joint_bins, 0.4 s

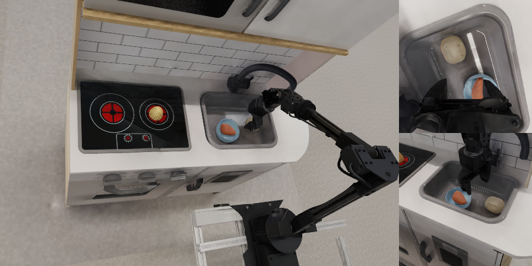R joints -2 13 24 -1 50 -72, 314 -4 22, 6 -3 -100, -94 33 -6, 55. Camera 2 501 700, 33 -42 -84, -16 -91 39

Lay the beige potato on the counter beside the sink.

108 140 115 131 136 79 253
